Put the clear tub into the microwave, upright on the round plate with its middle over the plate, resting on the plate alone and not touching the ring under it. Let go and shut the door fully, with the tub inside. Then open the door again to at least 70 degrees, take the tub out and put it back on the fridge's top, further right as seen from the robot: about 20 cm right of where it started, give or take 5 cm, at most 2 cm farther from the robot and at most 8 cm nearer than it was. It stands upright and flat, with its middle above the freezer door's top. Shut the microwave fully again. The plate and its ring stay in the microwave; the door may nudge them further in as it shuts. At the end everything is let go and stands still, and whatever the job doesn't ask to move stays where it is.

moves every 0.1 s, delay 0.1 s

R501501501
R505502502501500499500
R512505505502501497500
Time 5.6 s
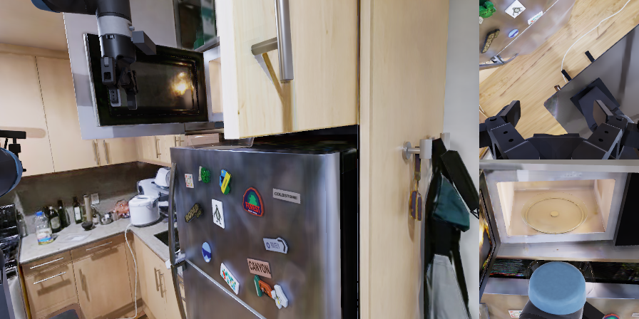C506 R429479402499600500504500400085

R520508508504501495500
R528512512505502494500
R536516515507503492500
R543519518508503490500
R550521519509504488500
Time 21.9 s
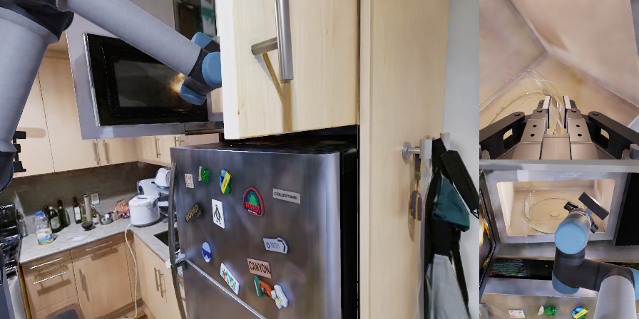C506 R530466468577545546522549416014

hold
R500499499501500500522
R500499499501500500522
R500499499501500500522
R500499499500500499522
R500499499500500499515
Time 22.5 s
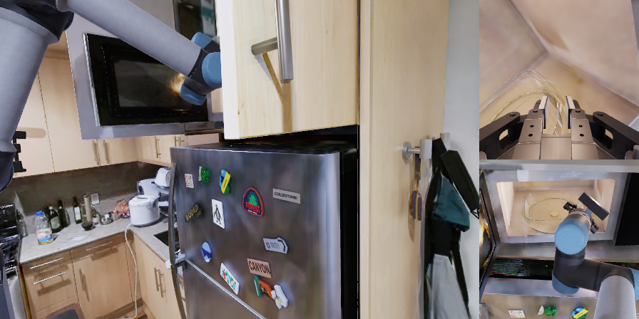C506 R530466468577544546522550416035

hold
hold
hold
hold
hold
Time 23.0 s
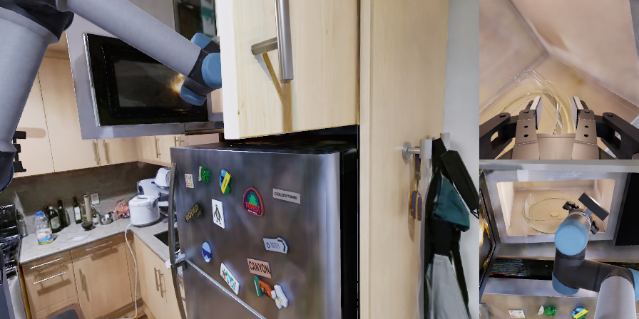C506 R530466468577544546522550416036

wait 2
R491493495
R482486490
R474480485
R468476482
R474481485
R481486490
R489492494
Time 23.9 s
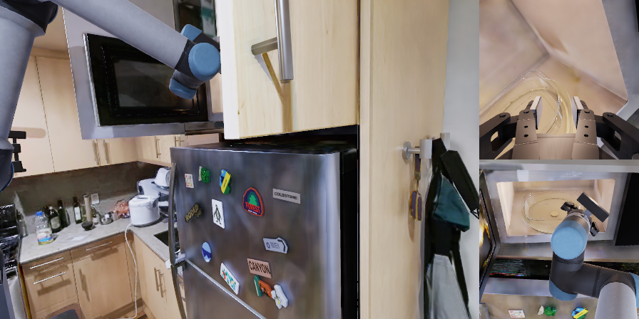C506 R523461463577544546522549416036

R494496497
R497498499
R498499500
hold
hold
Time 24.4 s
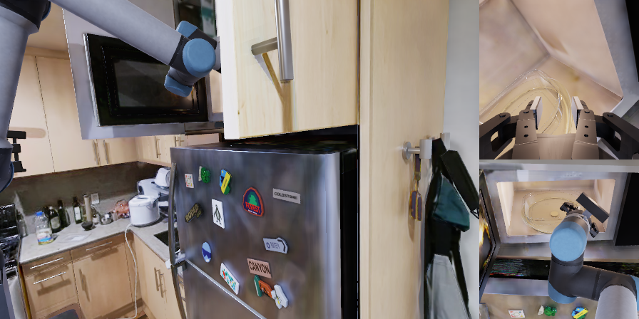C506 R521460462577544546522550416036

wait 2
R496498501
R481494503498499502500
R459488504496498503500
R432482505493497504500
R403478502490496506500
R377477496488495506500
R397483495490496505500
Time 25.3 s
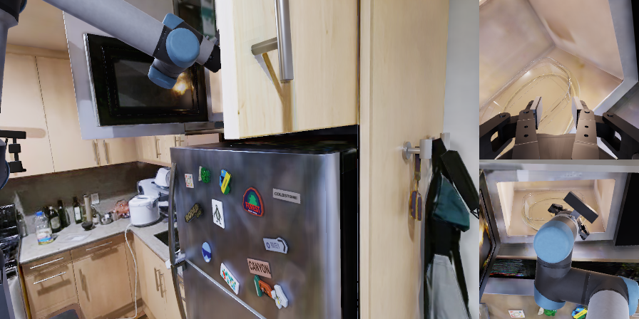C506 R503455463574550546523545414036

R382486486488495505500
R368491475485494505500
R393495477488495504500
R378501465485494504500
R369509452483492504500
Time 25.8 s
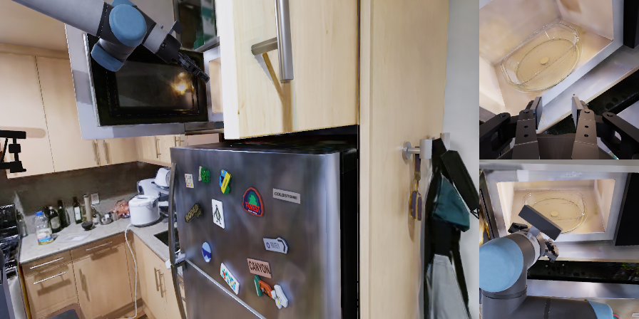C506 R467451458569559542526535410036

R395509458486494503500
R385517446484493503500
R384525435482492502500
R409522446486493501500
R407529437484492501500
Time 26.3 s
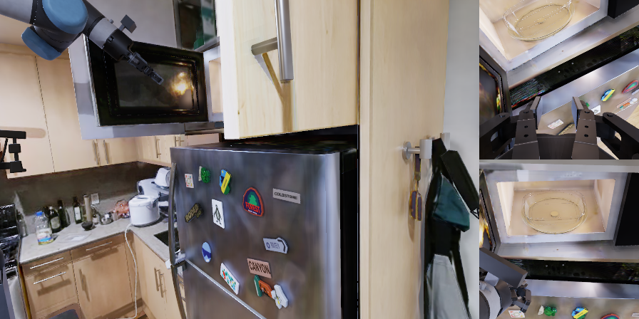C506 R432455442564568537532521407036

R413534433484492500500
R416539428483492500500
R424541430484492499500
R438537438486493499500
R456530453490495499500
